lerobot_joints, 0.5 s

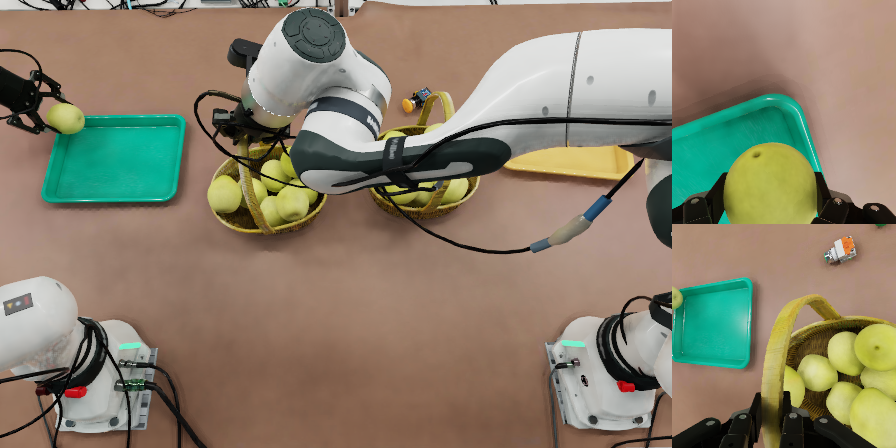R joints 41 31 26 -89 -17 144 72, 363 198 278, 19 44 -88, 5 -90 -44, 20. L joints 25 27 0 -111 -28 126 -27, 553 698 80, 2 -42 -91, 94 -30 16, 70. Camera -53 20 938, 35 1 -94, -1 -100 -1
{"right_j1.pos": 40.7, "right_j2.pos": 30.9, "right_j3.pos": 26.4, "right_j4.pos": -88.5, "right_j5.pos": -17.1, "right_j6.pos": 144.4, "right_j7.pos": 71.7, "right_grip.pos": 23, "left_j1.pos": 25.1, "left_j2.pos": 27.2, "left_j3.pos": -0.1, "left_j4.pos": -110.7, "left_j5.pos": -27.5, "left_j6.pos": 125.5, "left_j7.pos": -27.4, "left_grip.pos": 79}

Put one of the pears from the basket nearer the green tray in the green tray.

{"right_j1.pos": 40.8, "right_j2.pos": 31.1, "right_j3.pos": 26.3, "right_j4.pos": -88.8, "right_j5.pos": -17.2, "right_j6.pos": 144.2, "right_j7.pos": 71.6, "right_grip.pos": 0, "left_j1.pos": 25.1, "left_j2.pos": 28.3, "left_j3.pos": 0.1, "left_j4.pos": -110.2, "left_j5.pos": -27.2, "left_j6.pos": 125.5, "left_j7.pos": -25.8, "left_grip.pos": 34}
